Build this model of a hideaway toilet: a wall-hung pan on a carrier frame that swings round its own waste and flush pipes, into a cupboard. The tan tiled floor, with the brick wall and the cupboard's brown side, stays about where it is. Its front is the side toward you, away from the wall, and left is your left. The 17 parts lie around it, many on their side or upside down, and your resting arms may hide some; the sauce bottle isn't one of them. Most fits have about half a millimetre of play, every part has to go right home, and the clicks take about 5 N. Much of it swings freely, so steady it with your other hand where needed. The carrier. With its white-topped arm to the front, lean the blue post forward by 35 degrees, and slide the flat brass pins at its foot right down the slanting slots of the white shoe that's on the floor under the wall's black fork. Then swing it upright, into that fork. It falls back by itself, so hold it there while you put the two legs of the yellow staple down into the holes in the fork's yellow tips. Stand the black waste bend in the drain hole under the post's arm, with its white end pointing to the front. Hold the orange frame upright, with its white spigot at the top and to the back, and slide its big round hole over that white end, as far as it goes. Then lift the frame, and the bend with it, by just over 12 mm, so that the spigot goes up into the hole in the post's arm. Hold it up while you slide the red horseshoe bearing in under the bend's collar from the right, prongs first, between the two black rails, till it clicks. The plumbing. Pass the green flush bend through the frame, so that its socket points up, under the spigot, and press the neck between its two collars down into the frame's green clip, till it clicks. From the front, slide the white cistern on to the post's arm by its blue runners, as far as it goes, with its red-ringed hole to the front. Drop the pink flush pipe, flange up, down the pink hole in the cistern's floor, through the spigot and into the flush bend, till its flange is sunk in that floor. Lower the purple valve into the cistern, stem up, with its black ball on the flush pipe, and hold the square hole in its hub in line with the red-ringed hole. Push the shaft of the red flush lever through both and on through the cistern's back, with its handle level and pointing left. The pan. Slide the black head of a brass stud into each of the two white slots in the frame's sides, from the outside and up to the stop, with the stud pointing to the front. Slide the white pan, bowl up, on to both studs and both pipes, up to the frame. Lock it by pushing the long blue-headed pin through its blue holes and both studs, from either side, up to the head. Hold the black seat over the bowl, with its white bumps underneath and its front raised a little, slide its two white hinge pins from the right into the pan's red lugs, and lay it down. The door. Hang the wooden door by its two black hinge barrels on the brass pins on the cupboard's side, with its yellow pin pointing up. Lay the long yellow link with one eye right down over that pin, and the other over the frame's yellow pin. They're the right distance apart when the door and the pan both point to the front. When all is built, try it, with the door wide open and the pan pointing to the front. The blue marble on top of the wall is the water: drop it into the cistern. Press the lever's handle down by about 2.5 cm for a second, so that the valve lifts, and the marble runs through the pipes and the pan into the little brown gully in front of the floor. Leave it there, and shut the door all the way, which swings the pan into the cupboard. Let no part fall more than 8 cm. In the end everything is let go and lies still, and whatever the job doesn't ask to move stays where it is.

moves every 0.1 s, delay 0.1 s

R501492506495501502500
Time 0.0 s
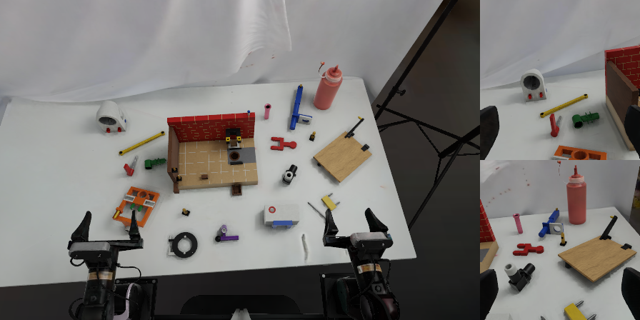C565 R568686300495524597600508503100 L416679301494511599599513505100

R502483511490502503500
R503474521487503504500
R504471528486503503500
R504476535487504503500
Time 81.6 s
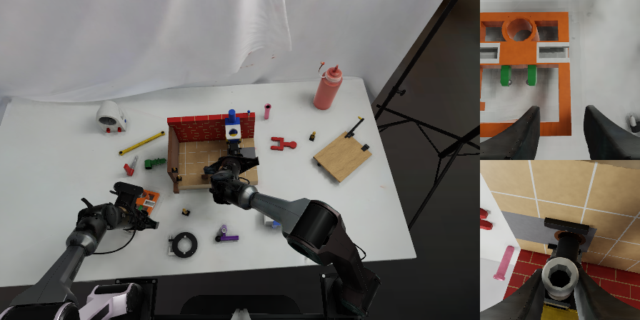C565 R493711353511570570403522493024 L423718307508596525597499474034

R498508499
R498505500
R498503499
R498503499
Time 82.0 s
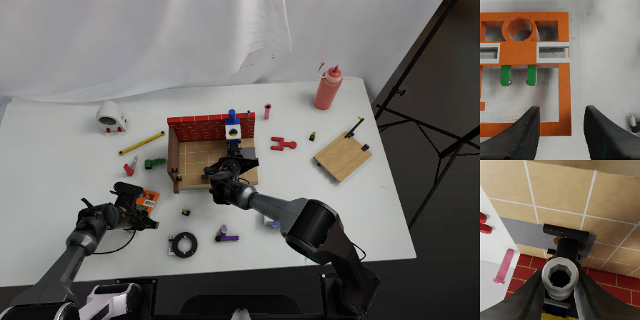C565 R494713353512570570403523494024 L423718307508596525597499474034

R498503499
R498503499
R498503499
R498502499
R499502499
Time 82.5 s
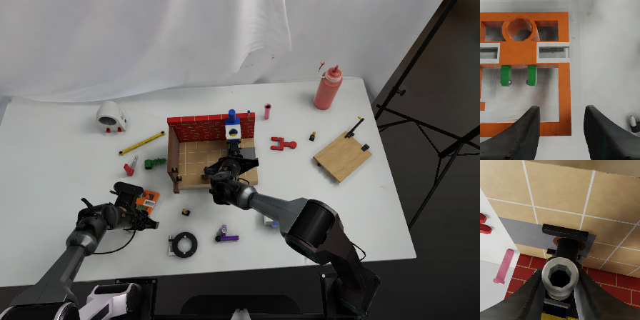C565 R493713353512570570403522494024 L423718307508596525597499474034

R499502499
R499502499
R499502499
hold
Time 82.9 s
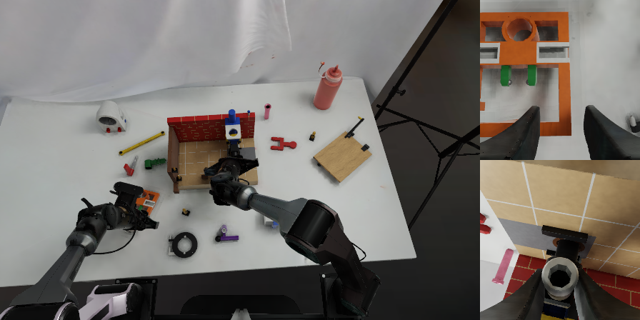C565 R493713353512570570403523494024 L423718307508596525597499474034

hold
R499503500
R500507500
R500507500
R500507500
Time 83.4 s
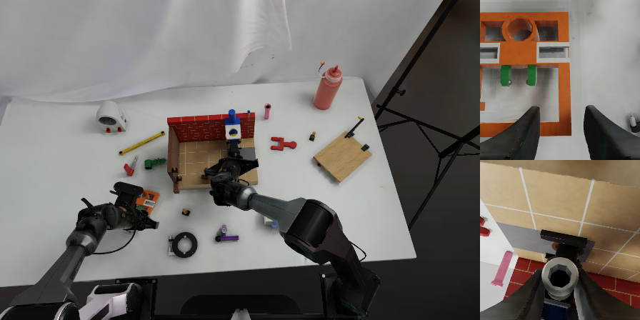C565 R493715353512570570403523494024 L423718307508596525597499474034

R500507500
R499507500
R499507499
R499508499
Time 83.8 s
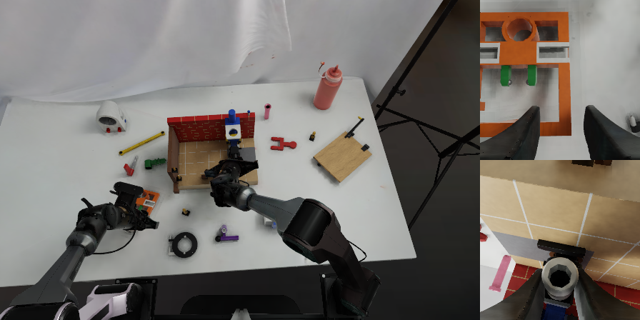C565 R493717353512570570403523494024 L423718307508596525597499474034

R500505500
R500503500
hold
hold
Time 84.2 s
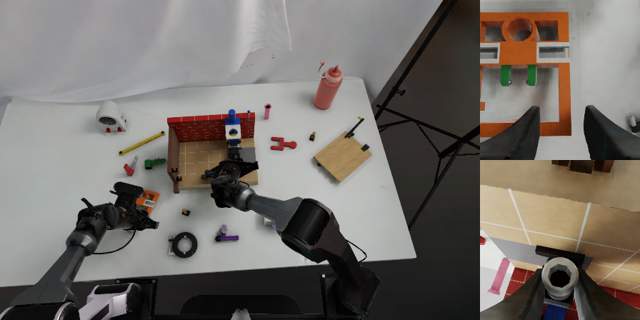C565 R493718353512570570403522494024 L423718307508596525597499474034

hold
R501504499499500499490
R501507498
R502509497498500499490
R502509497
R502508497
R502508497
R503508497
R503508497
R503508497
R502507497
R502507498
R502507498
R502506498
R502506498
R502506498
R501505498
R501505498
R502505498
R502505499
R502505499
R501505498
R501505498
R501505498
R502505499
R501503499
R500501499500500500490
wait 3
R501502499
hold
hold
R500501500500500500517
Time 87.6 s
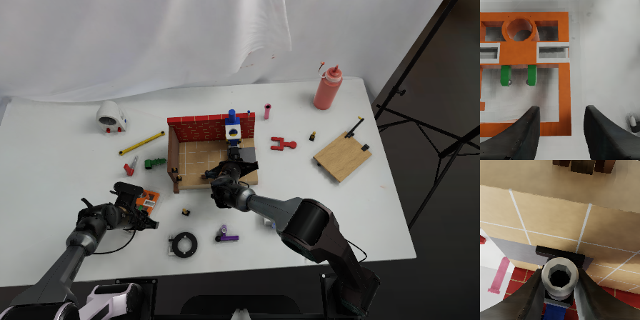C565 R493718353512570571403523494024 L423718307508596525597499474034

R500501500499500500517
R500501500499500500513
R497492503
R497492502
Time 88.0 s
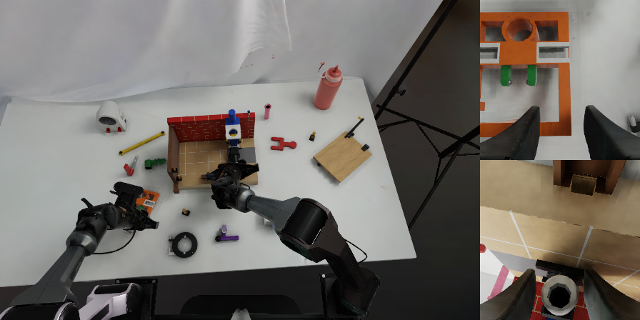C565 R494721352513571569403523494038 L423718307508596525597499474034

R497492502
R497492502
R497492502
R497493502
R496485494
R495477487502500501500
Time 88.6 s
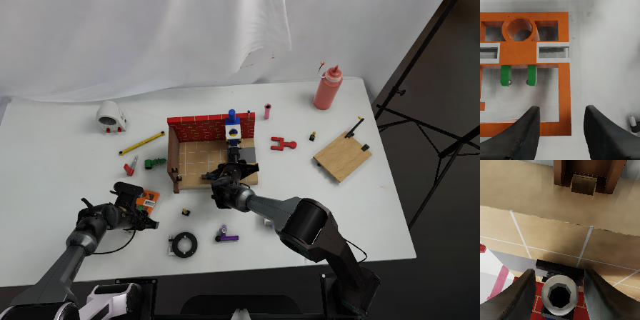C565 R494721352513572569403523493039 L423718307508596525597499474034

R498470483502504505511
R503465483503508507511
R511470493503514511506
R516477501502518514500
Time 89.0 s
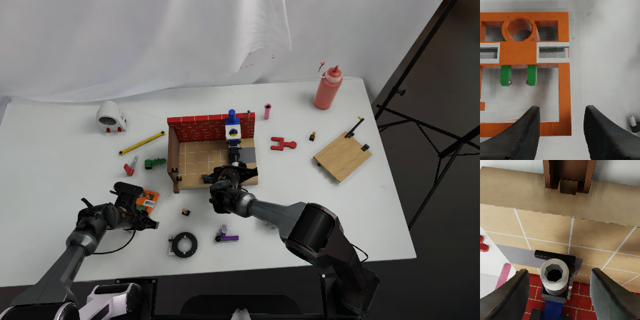C565 R493715347511573568402518496049 L423718307508596525597499474034

R517482505502520516500
R519484508502520516500
R519484508502520516500
R518484508502520517500
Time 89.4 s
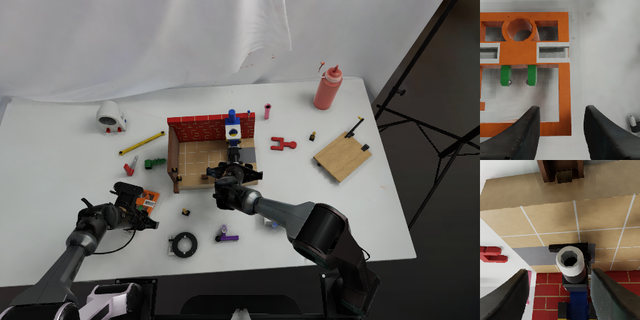C565 R497712347512576564402501518050 L423718307508596525597499474034

R516483507502520517500
R515483507503520517500
R515483507503520517500
R515484507503520518500
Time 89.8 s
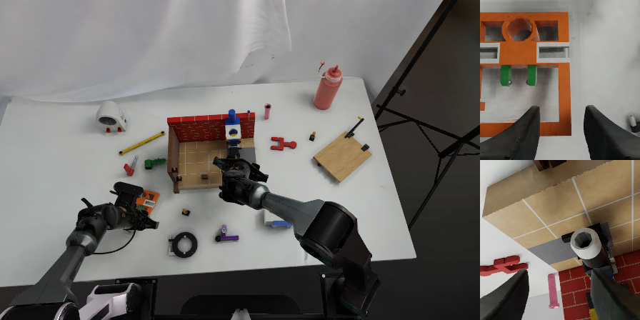C565 R501711348513578562408486536050 L423718307508596525597499474034

R515484507502520518500
R514483507502520517500
R514483506503520517500
R514483506503520517500
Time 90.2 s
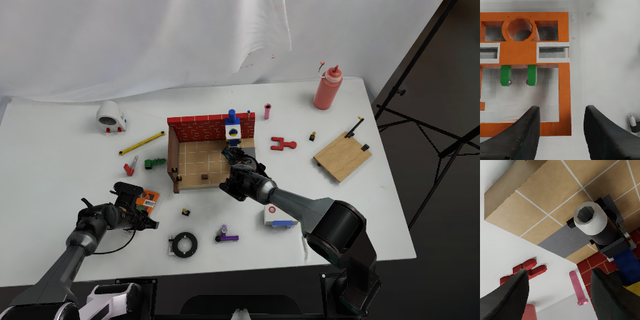C565 R506709349512580559421472554050 L423718307508596525597499474034

R514483506503520517500
R514483506503520517500
R514483506503520517500
R514483506503520517500
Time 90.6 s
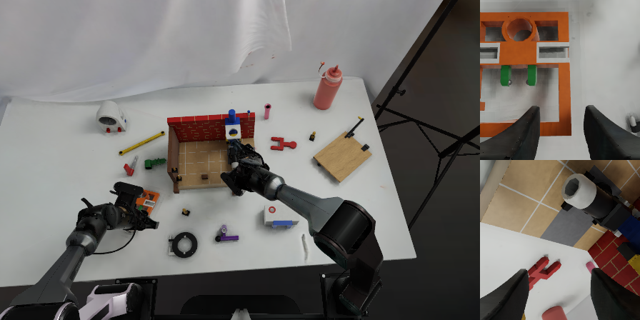C565 R509707350511582557440460569050 L423718307508596525597499474034

R514483506503520517500
R513483505503520517500
R513483505503520517500
R513483505503520517500
